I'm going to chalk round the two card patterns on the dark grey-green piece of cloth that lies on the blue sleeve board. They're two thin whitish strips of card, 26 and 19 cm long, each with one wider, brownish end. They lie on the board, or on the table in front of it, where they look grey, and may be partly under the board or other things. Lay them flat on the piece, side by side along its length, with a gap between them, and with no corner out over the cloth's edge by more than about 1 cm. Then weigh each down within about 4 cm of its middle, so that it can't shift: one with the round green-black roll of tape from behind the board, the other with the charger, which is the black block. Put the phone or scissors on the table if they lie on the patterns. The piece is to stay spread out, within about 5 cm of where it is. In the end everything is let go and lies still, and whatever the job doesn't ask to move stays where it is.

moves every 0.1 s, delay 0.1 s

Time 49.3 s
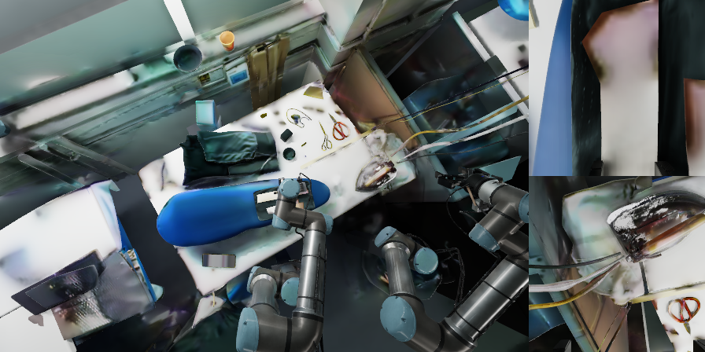C583 R677735283491587548402502478087 L523804263498600499520499402041

L500500500500499500509
L500494500
L500488500
L501476505500492500519
L502465512501484500519
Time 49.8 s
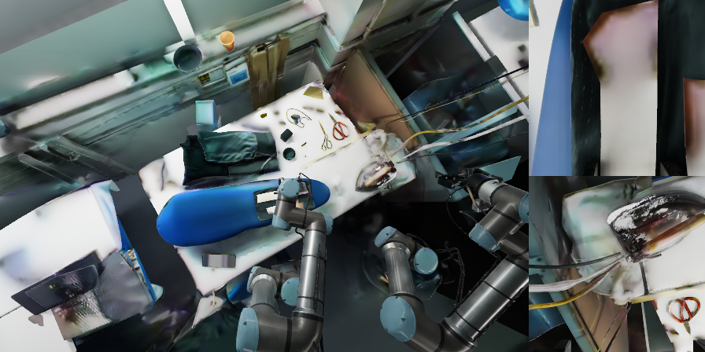C583 R677735283491587548402502478087 L523803263498600498521499402049

L502457516501477500519
L502452520501472500518
L502462516500477500500
L501473511500484500500
L501485506500491500500
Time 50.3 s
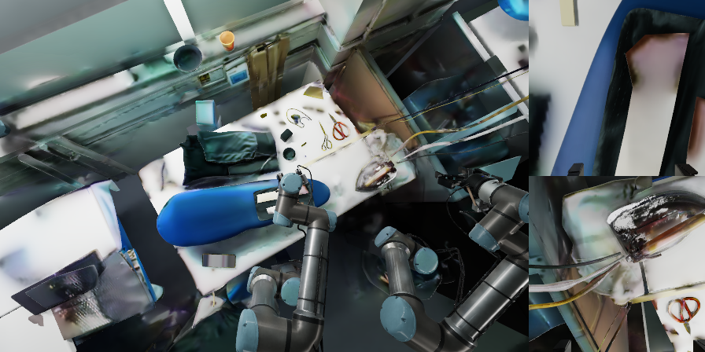C583 R677735283491587548402502478087 L524791268498600498543499410068

L500492503500496500500
L500496502
L500497501
hold
hold
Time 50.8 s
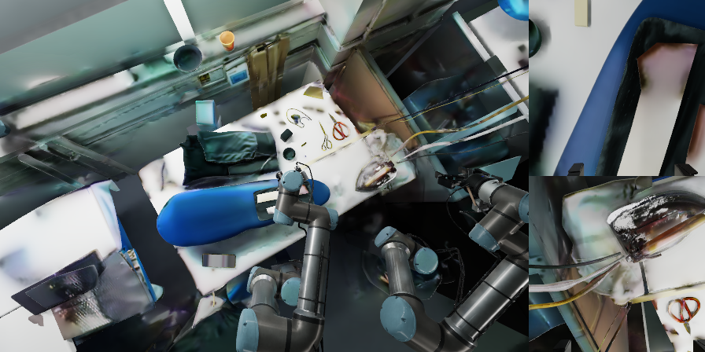C583 R677735283491587548402502478087 L524789269498600498547499412068

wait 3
L501500505500499500500
L503497520500497500500
L505494543500495500500
L508492569501492500500
L510493593501489500500
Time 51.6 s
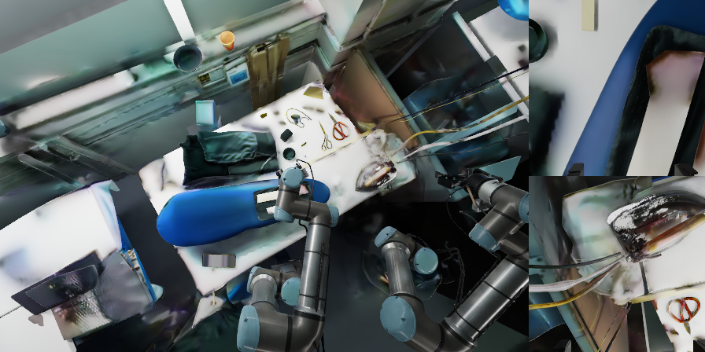C583 R677735283491587548402502478087 L525788275499600498549499413068

L510498614501487499500
L510506628501485499500
L507508602500488499500
L506516605500487499500
L504523604500487500500
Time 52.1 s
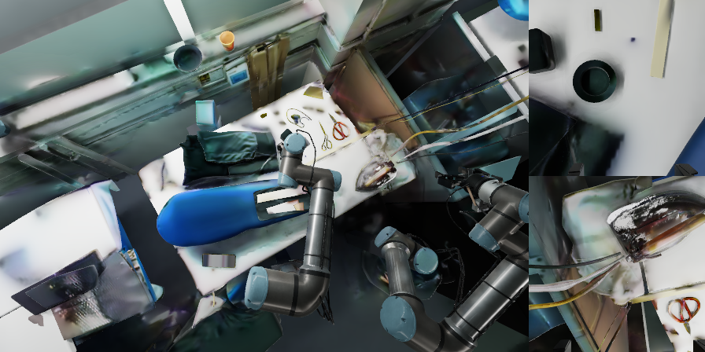C583 R677735283491587548402502478087 L527788308499600499560500420068

L502530606501486500500
L501535601501487500500
L499536587501488500500
L498530565500491500500
L498522542500494500500
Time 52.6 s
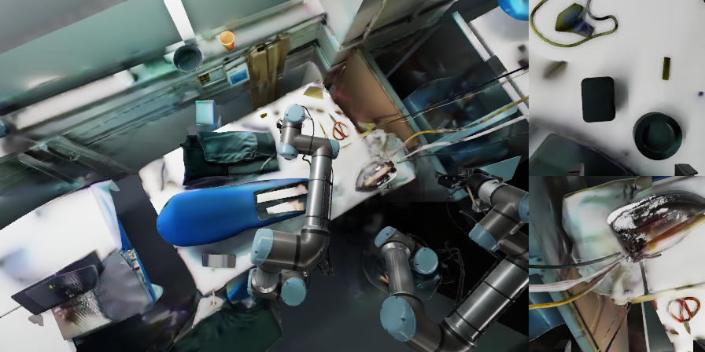C583 R677735283491587548402502478087 L528797337500600500570500428068

L499514524500496500500
L499508512
L500505506
L500503503
L500502502
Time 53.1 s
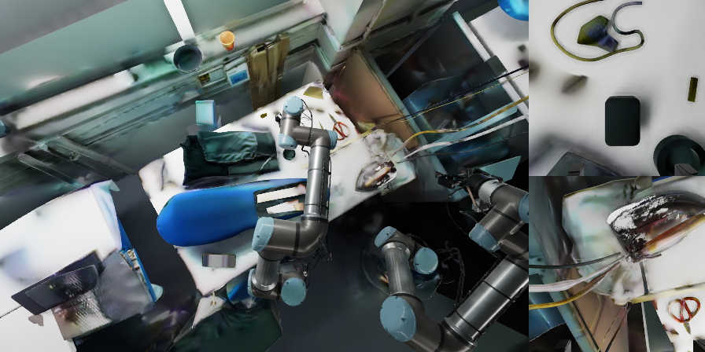C583 R677735283491587548402502478087 L528800343500600500572500430068

hold
hold
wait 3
L503525505
L510573512
L513598514
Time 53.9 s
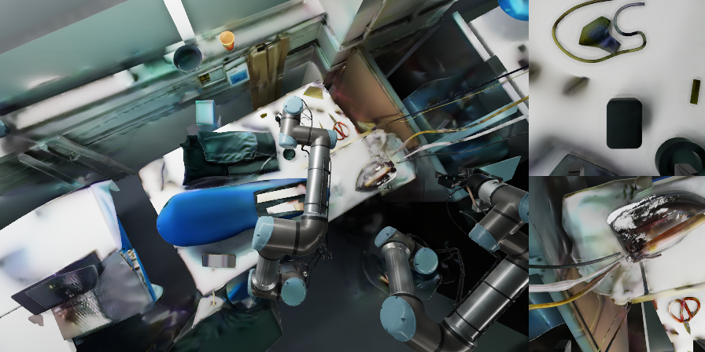C583 R677735283491587548402502478087 L528803344500600500572500431068

L513588511
L510564506
L506537502
L504519500
L502510499
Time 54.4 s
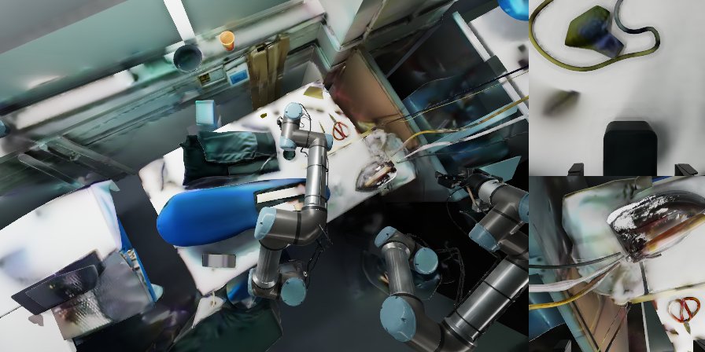C583 R677735283491587548402502478087 L531824347500600500572500431068

L502505499
L501503499
hold
hold
hold
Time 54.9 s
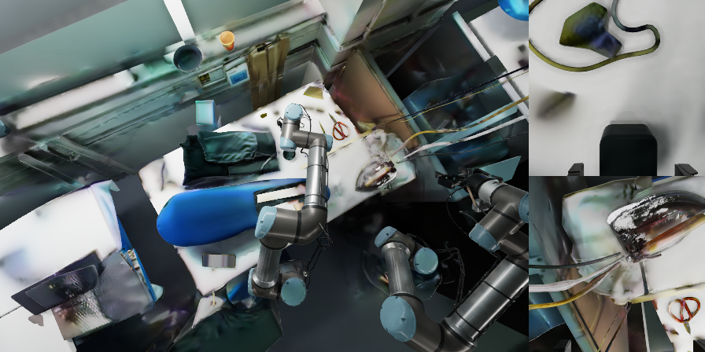C583 R677735283491587548402502478087 L531825347500600500572500431068

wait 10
L500505500
L500517500
L500523500
L500523499
L500519498
L500513498
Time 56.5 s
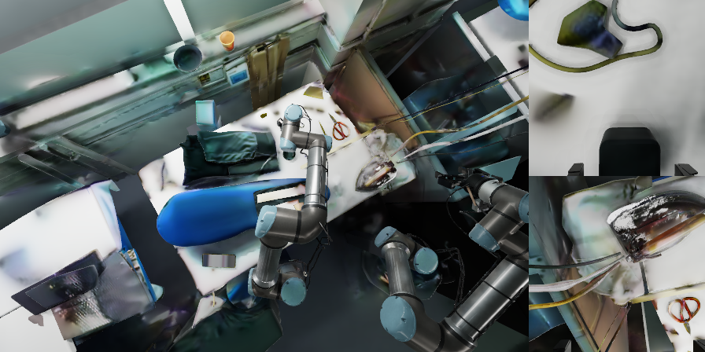C583 R677735283491587548402502478087 L531829347500600501572500431068

L500509498
L500507498
L500506499
L500505499
L500503499
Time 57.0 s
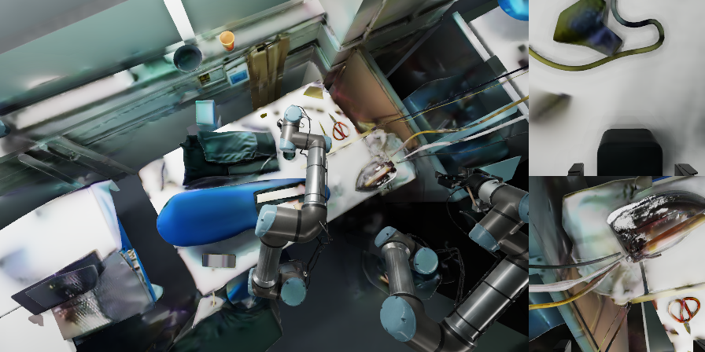C583 R677735283491587548402502478087 L531830347500600500572500431068

hold
hold
hold
hold
L500499500500500500463
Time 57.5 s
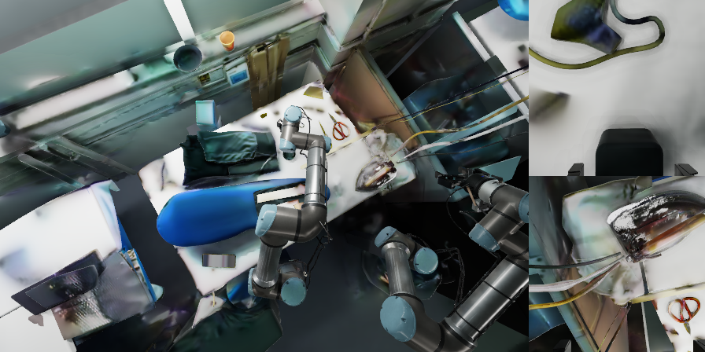C583 R677735283491587548402502478087 L531831346500600500572500431068

L500499500500500500463
L500499500500500500463
hold
L500499500500500500477
L500499501500500500485
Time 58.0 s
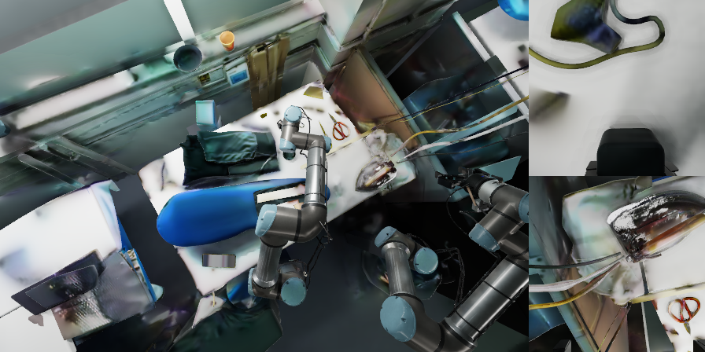C583 R677735283491587548402502478087 L531831346500600500572500431046

L500475501500500500485
L500451501500500500485
L500436494500508500490
L500427487501516500490
L499427479501523500490
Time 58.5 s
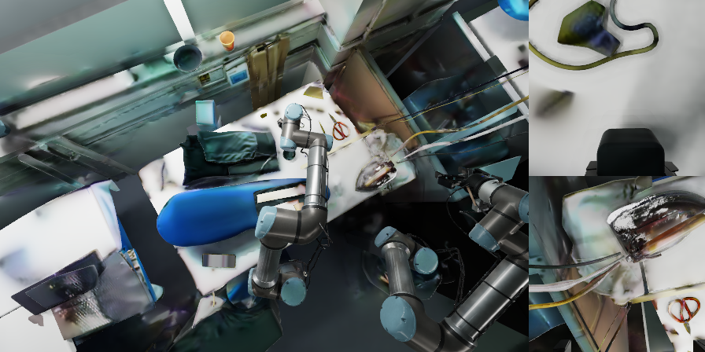C583 R677735283491587548402502478087 L531821346500600499570500429046

L499429475501528499490
L499431472500531499490
L499433470500532500490
L500433470500533500490
L500433470500533500490
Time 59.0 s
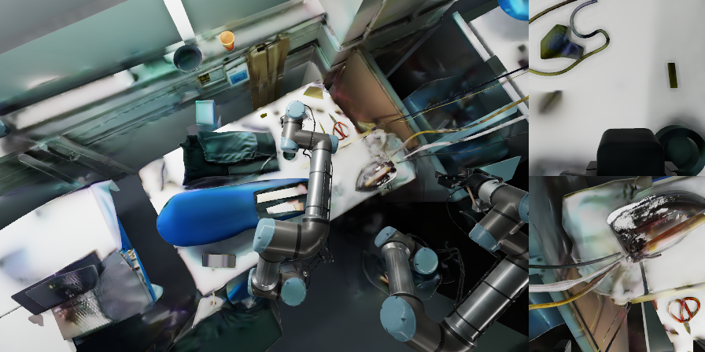C583 R677735283491587548402502478087 L531800338500600500546500411046

L500449477500526500490
L500464484500518500490
L500479491500510500490
L500488496501505500490
L500493498
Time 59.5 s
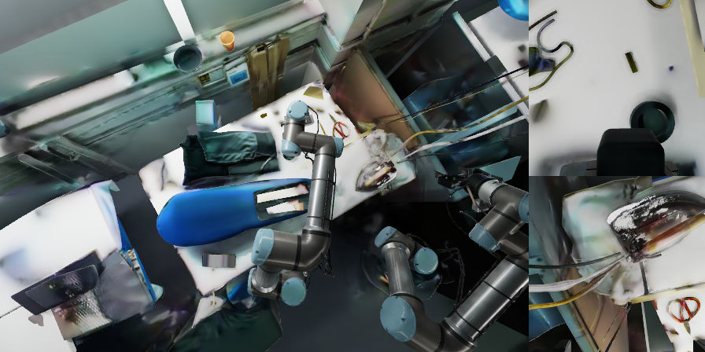C583 R677735283491587548402502478087 L530788332500600499526499403046

L500496500
L500498500
hold
hold
hold
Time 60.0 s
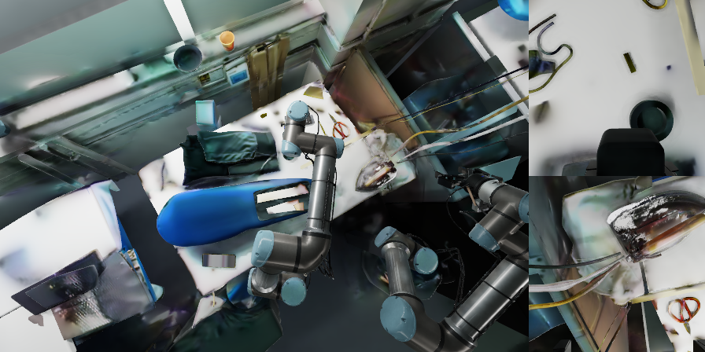C583 R677735283491587548402502478087 L530787332500600500524500403046

hold
L501499496
L503495485
L505489467
L506484445499501500490
L507480423
L506480402499502500490
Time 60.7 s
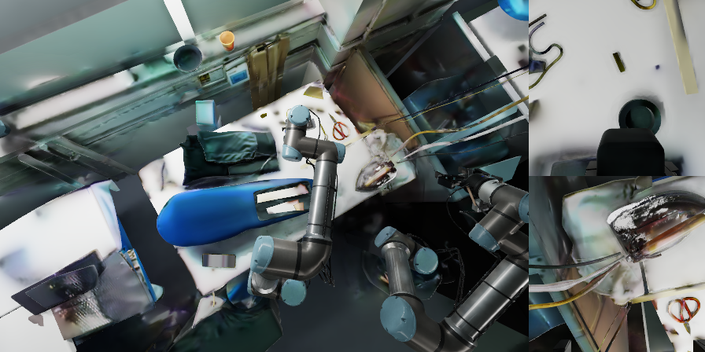C583 R677735283491587548402502478087 L532784323500600500524500403046

L504484384
L501492370499502501490
L500497397
L497505392
L493513390500502501490
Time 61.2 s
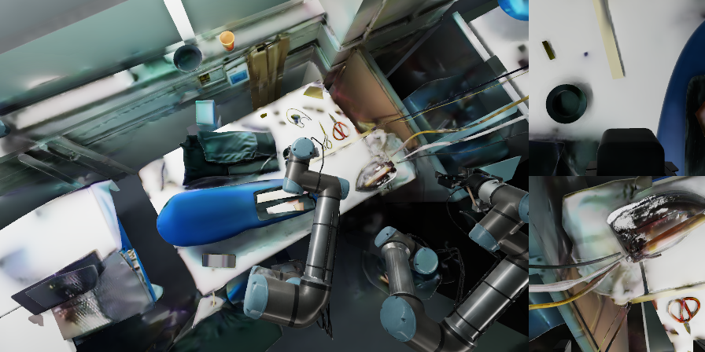C583 R677735283491587548402502478087 L533780290499600499523499403046

L490521384
L488528384500502501490
L486532393
L487532410
L489526433
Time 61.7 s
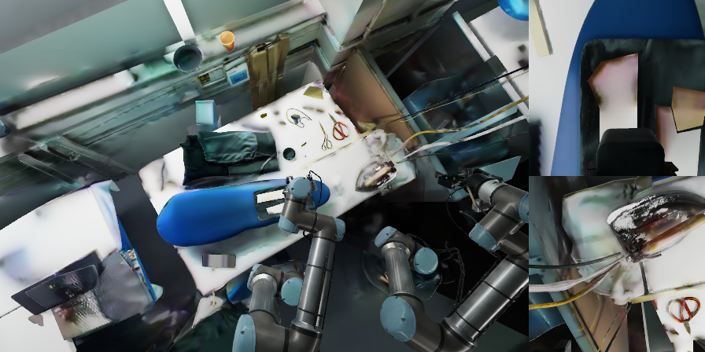C583 R677735283491587548402502478087 L530787257498600499521500402046

L493519456
L496511475
L498506487
L499503494
L500502497
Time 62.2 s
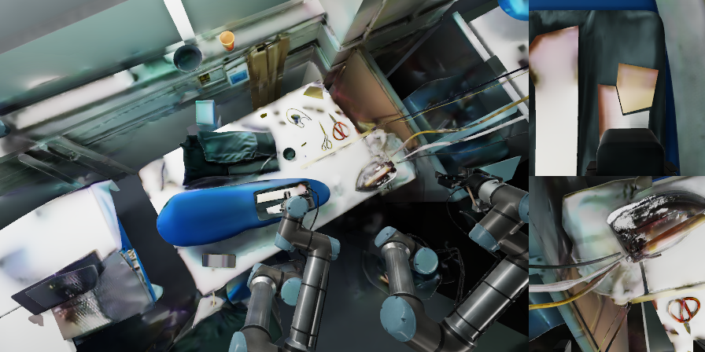C583 R677735283491587548402502478087 L528791246498600499521500402046

L500501499
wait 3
L500504500
L500513500
L500518500
L500516500
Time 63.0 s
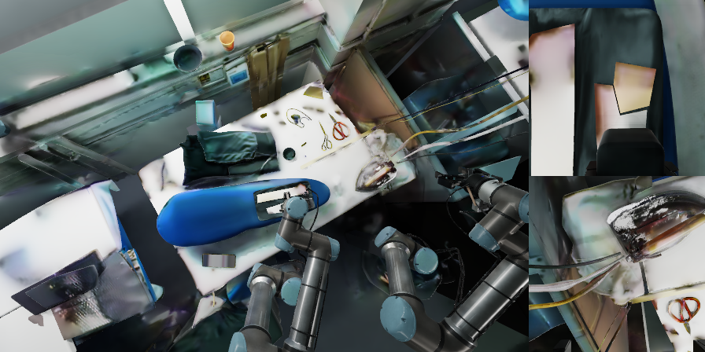C583 R677735283491587548402502478087 L528793246498600499521500402046

L500512500
L500507500
L500504500
hold
hold
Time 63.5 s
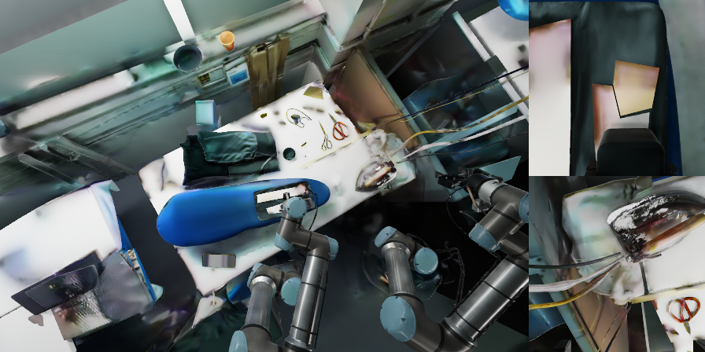C583 R677735283491587548402502478087 L528796246498600499521500402046

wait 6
L500498501
hold
hold
L500500500500501500514
L500500500500500500514
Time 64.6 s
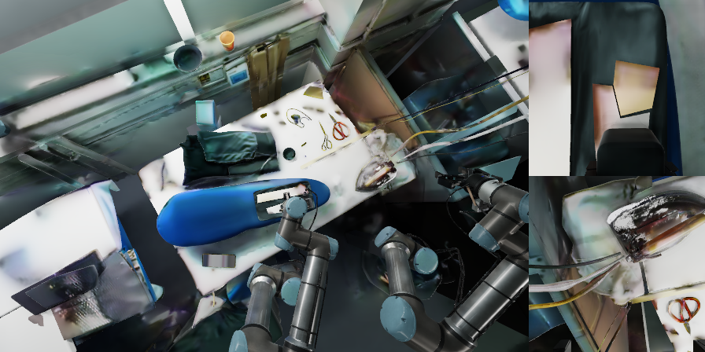C583 R677735283491587548402502478087 L528796246498600499521500402046

L500500500500500500514
L500500500500500500514
L500488500500500500507
L500475500
L500458507500508500529
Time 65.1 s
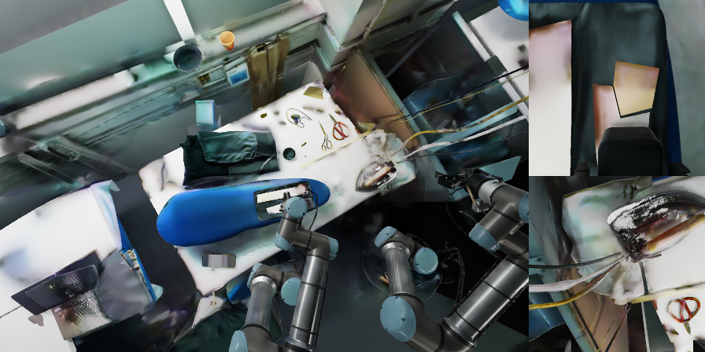C583 R677735283491587548402502478087 L528794246498600499521500402060

L501446515500516500529
L501455514500515500529
L501467511500512500528
L500481507499507500514
L500491504499504500500
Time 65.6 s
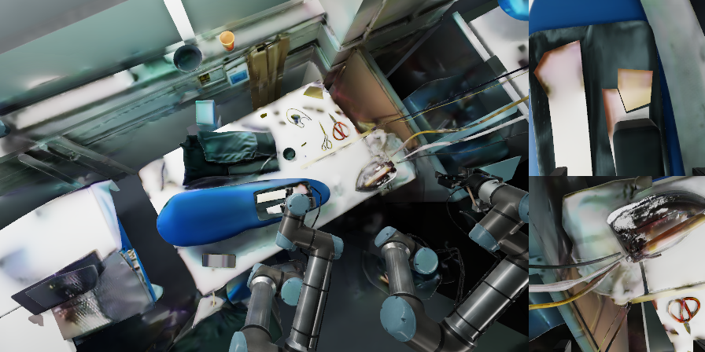C583 R677735283491587548402502478087 L528782250498600500508500400088

L500496502
hold
hold
hold
hold
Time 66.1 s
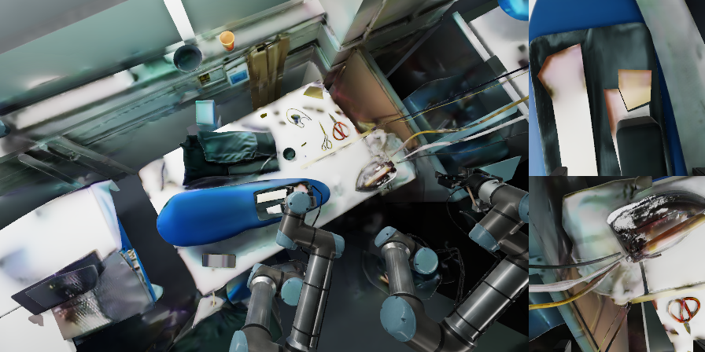C583 R677735283491587548402502478087 L528781250498600499506499400088

L501500505
L503499521500503500500
L506497544500506500500
L509498573501510499500
L511502600501514499500
L511511622501517499500
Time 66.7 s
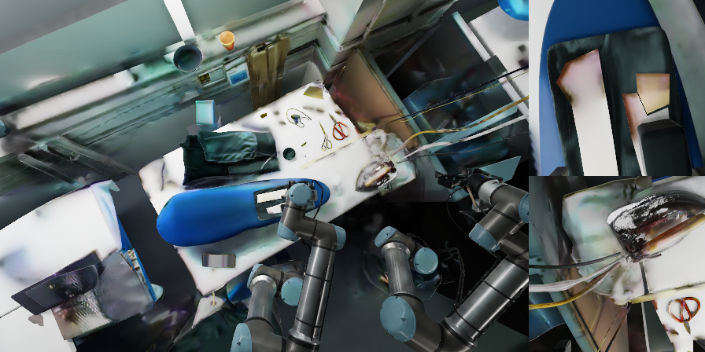C583 R677735283491587548402502478087 L530780262498600499501499400088

L508512600501514499500
L505522609501515499500
L502534613500516499500
L499544620500517499500
L498538594500514499500
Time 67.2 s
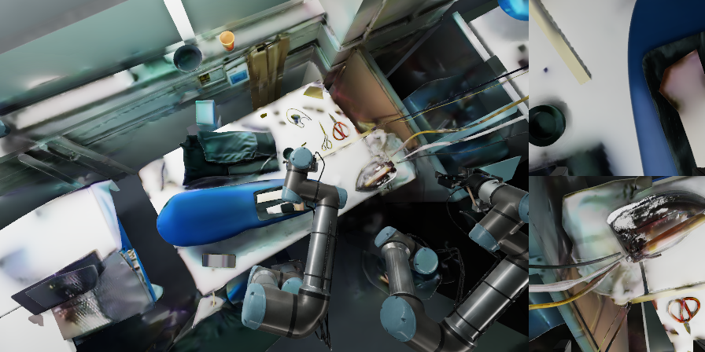C583 R677735283491587548402502478087 L532786296499600499484499401088

L496543588501513499500
L495542575501511499500
L495536560501509500500
L496526542501506500500
L497517526500504500500
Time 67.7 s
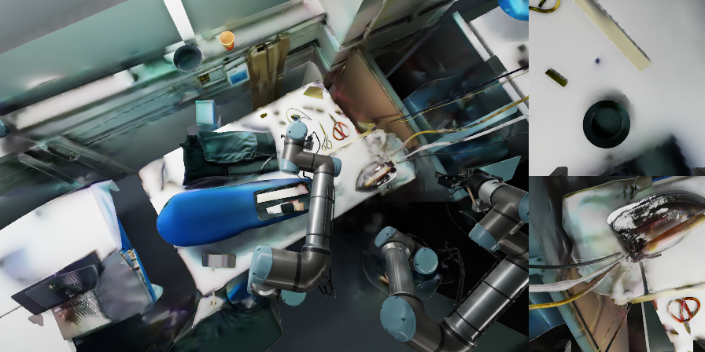C583 R677735283491587548402502478087 L531798319500600500472500404088

L498509514
L499504507
L499502503
hold
hold
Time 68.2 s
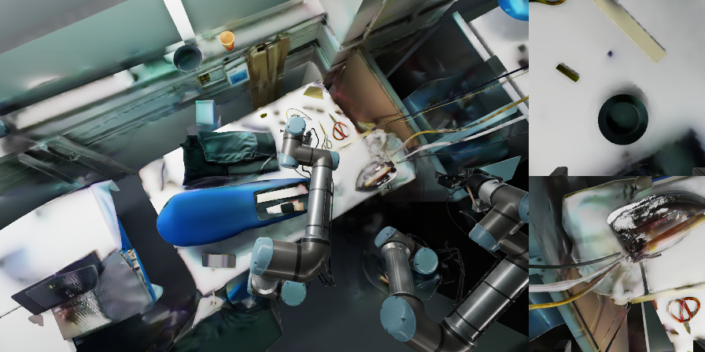C583 R677735283491587548402502478087 L530800323500600500470500405088

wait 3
L502510501
L506536502
L510570502
L514598498
L515610494
L513597491
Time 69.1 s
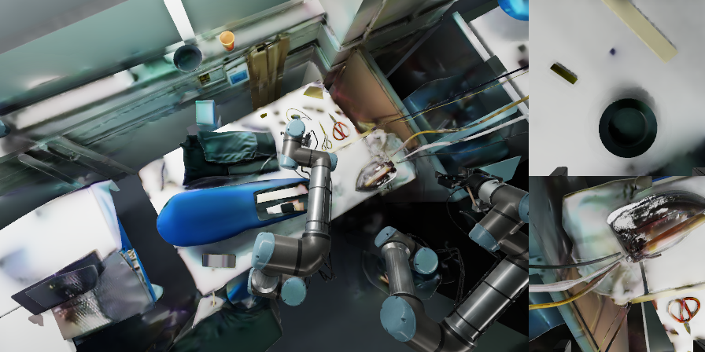C583 R677735283491587548402502478087 L532817323500600500470500404088

L509570492
L506543494
L503523496
L502512497
L501506498
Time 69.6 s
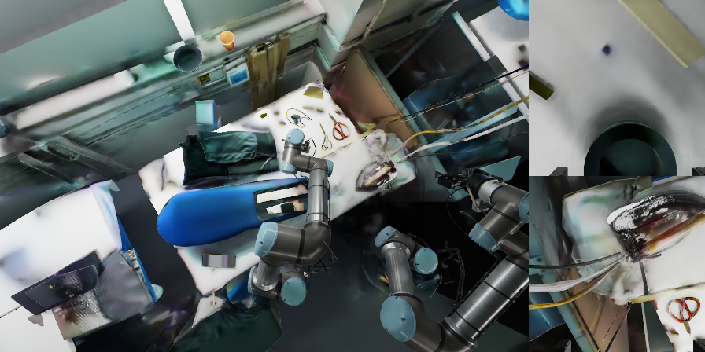C583 R677735283491587548402502478087 L534834322500600500470500404088

L501503499
hold
hold
hold
L500498500
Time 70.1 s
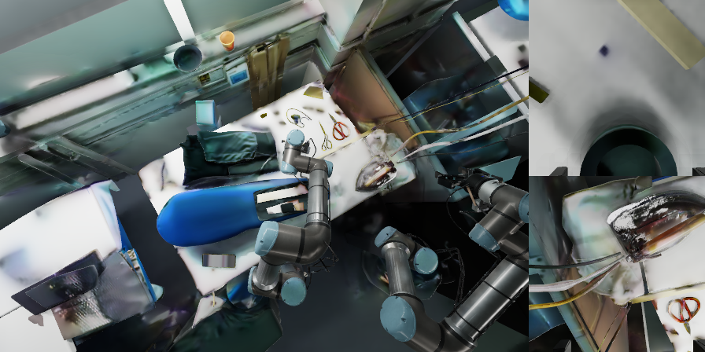C583 R677735283491587548402502478087 L535835321500600499470499405088

hold
hold
L500498501
L500498501
L500498501
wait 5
L500505500
L500514499
L499519498
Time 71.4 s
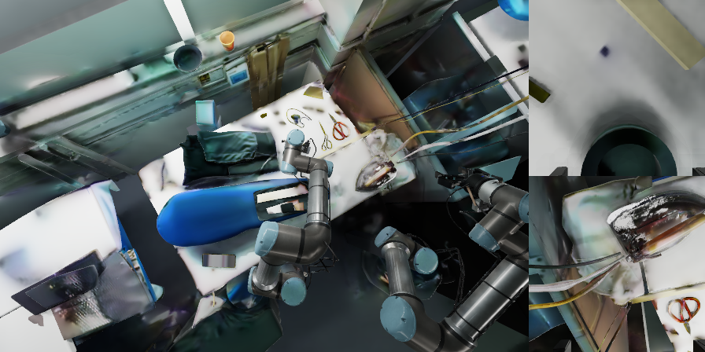C583 R677735283491587548402502478087 L535834322500600500470500405088

L499519497
L499515497
L499510498
L499507498
L499505499
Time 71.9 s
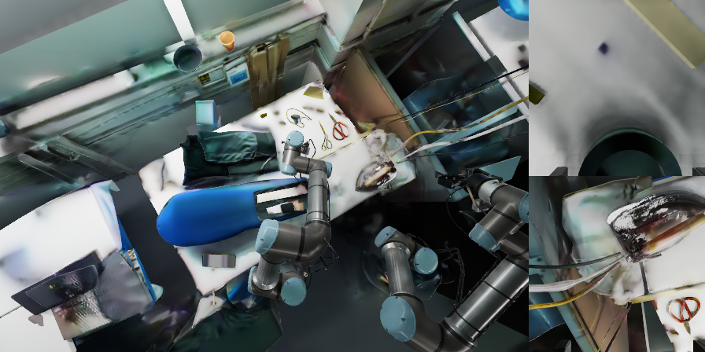C583 R677735283491587548402502478087 L535838321500600500470500405088

L500503499
hold
hold
hold
hold
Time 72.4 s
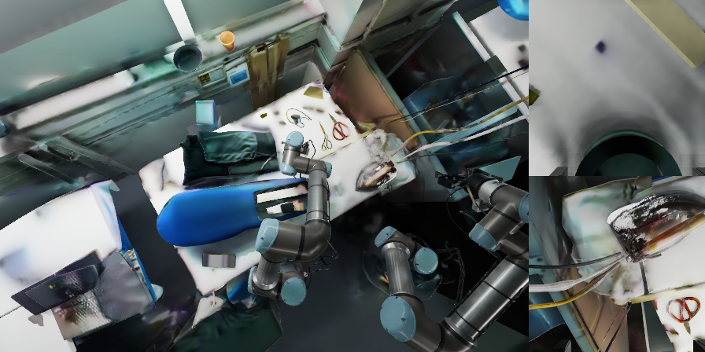C583 R677735283491587548402502478087 L535839321500600499470499404088

hold
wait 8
L500500500500500500460
L500500500500499500460
L500500500500499500460
hold
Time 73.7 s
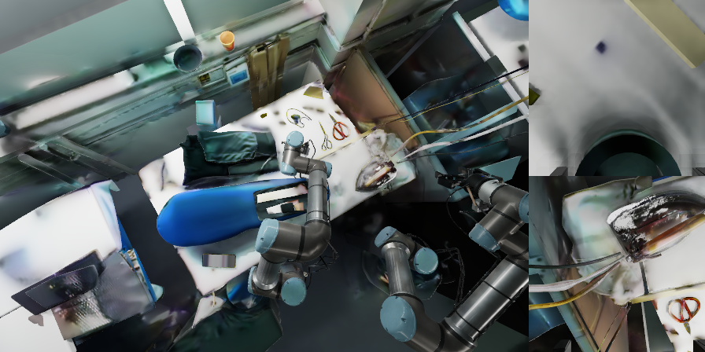C583 R677735283491587548402502478087 L535839321500600500471500404073

L500500500500500500472
L500500500500500500476
L500476500500500500476
L500452500500500500476
L498438493500508500490
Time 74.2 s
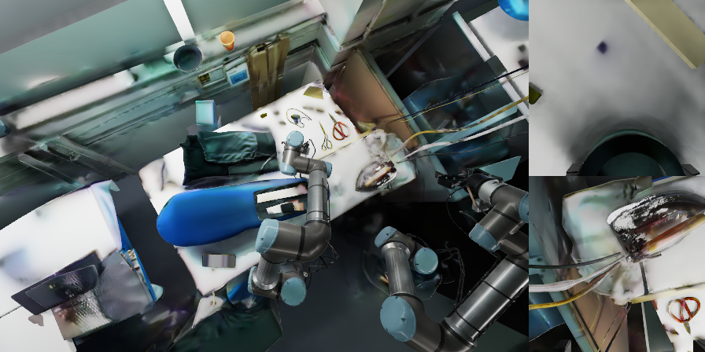C583 R677735283491587548402502478087 L535836321500600500471500404070

L497431486500516500490
L495430479500524500490
L495432474500529500490
L494433472500532500490
L494434470500533500490
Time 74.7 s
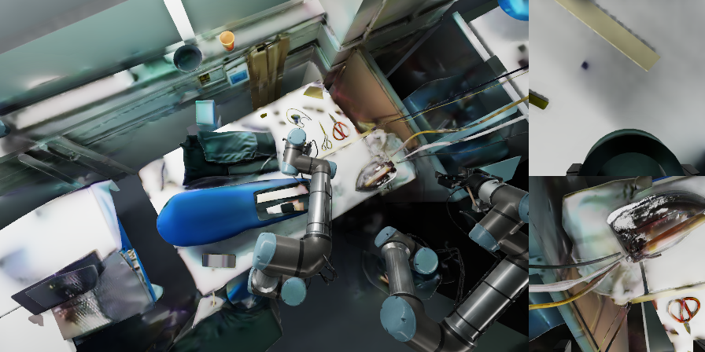C583 R677735283491587548402502478087 L534815316500600500452500412070

L494435469500533500490
L494435469500533500490
L495451476500525500490
L496467483500517500490
L498481490500510500490
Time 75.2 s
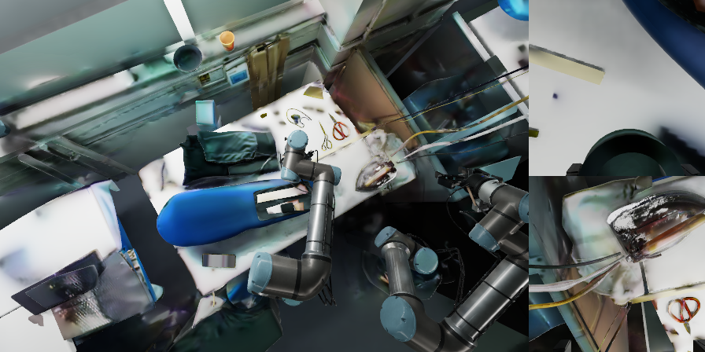C583 R677735283491587548402502478087 L532797308500600500428500431070

L499490495500505500490
L500496497
L500498499
hold
hold
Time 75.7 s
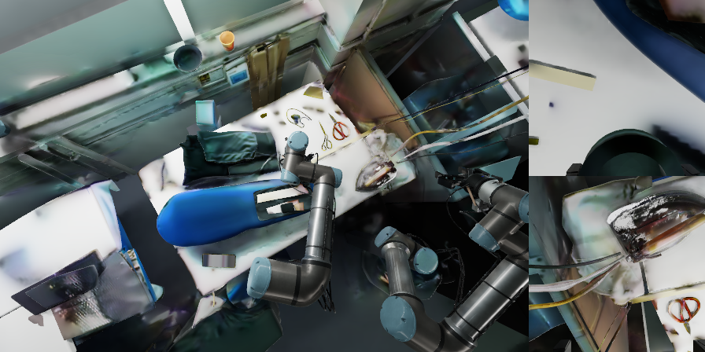C583 R677735283491587548402502478087 L532795307500600500425500434070

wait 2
L499500491500501500490
L495500467499504500490
L489501435499507501490
L483506403499511501490
L478512382499513502490
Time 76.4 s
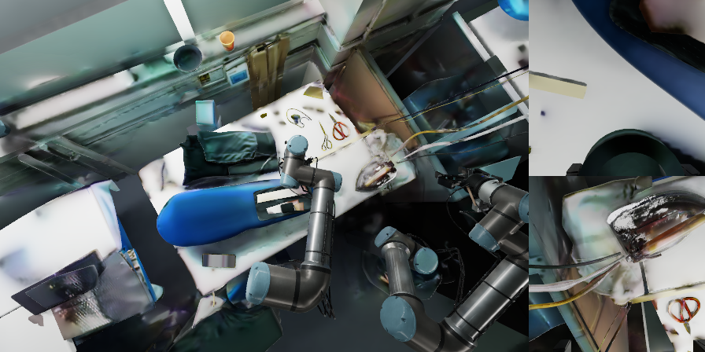C583 R677735283491587548402502478087 L530795298500600500422500437070

L477518378499514502490
L480519396499512502490
L486516427499508501490
L491511455499505501490
L495507476
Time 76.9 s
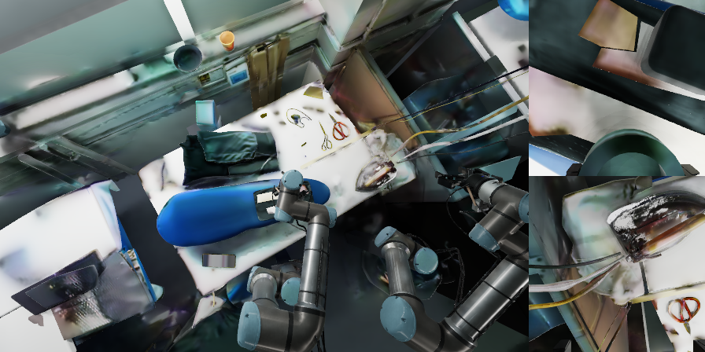C583 R677735283491587548402502478087 L525798268498600499415498447070

L497504488
L498502494
L499502497
hold
hold
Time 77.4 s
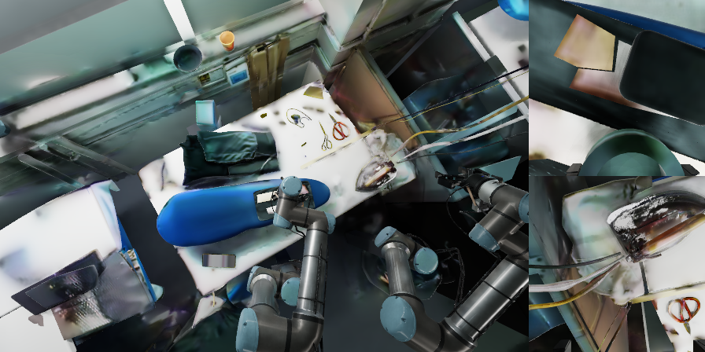C583 R677735283491587548402502478087 L524799264498600498415497448070

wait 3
L500504501
L500513501
L500518501
L500516500
L500512500
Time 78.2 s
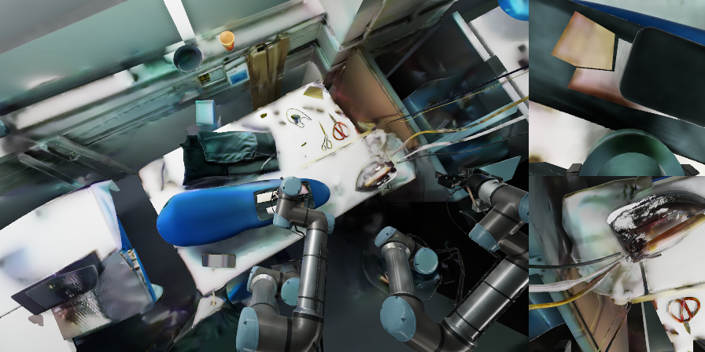C583 R677735283491587548402502478087 L524802265498600499415497448070

L500507500
L500504500
L500502500
hold
hold
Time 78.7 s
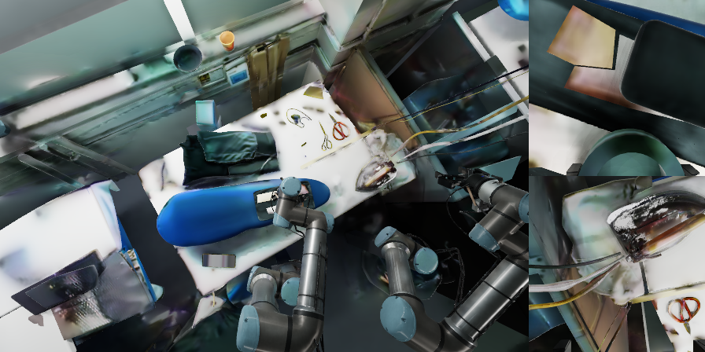C583 R677735283491587548402502478087 L524804265498600498415497448070

hold
L500500500500499499519
L500499500500499499519
L500499500500499500519
L500499500500499500519
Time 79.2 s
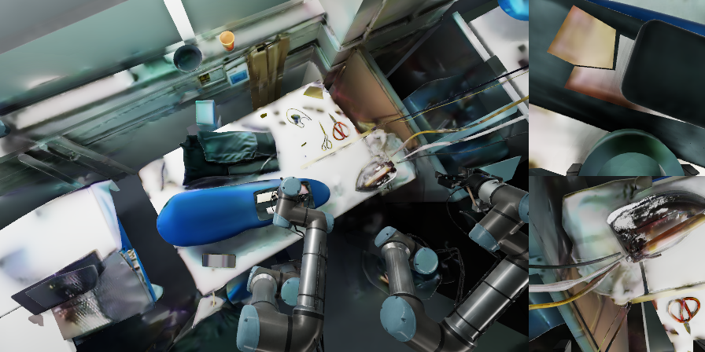C583 R677735283491587548402502478087 L524804265498600498415497447075

L500486500501500500513
L500473500
L495453502
L490437504
L486426506
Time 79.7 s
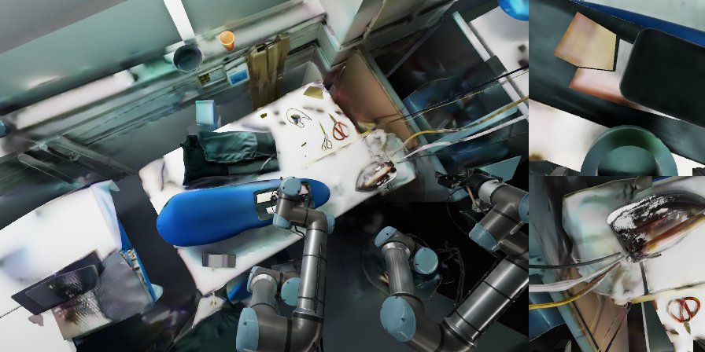C583 R677735283491587548402502478087 L524797265498600499415498447088

L482419507
L481415508
L480414508
L485433506
L489454504
